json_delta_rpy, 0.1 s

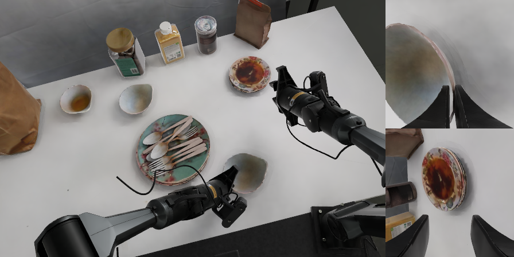R 373 -258 135, 74 9 -66, -66 -8 -75, 40. L 170 -61 41, 26 -48 -84, -38 74 -55, 3. Camera -19 -13 838, 44 1 -90, -23 -97 -12

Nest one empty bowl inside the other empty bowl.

{"left": {"position": {"x": 0.9, "y": -1.5, "z": 4.2}, "rotation": {"roll": -0.5, "pitch": -0.3, "yaw": 0.0}, "grip": 0.00}}
